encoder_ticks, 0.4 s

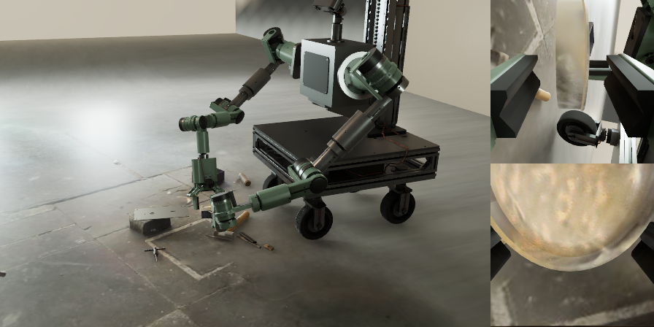R joints 150 -101 -107 -43 32 84 -66, 497 40 144, 5 31 -95, 97 21 11, 75. L joints 44 95 -110 -35 -65 89 11, 492 112 171, -13 -95 -30, -3 -30 95, 44. Camera 930 1680 946, -32 -88 -34, -94 34 0
3760,897,827,1559,2407,3008,1294,75,2545,3128,799,1646,1306,3063,2177,44

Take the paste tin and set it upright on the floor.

3760,897,827,1559,2407,3008,1294,69,2545,3142,802,1649,1312,3048,2179,0
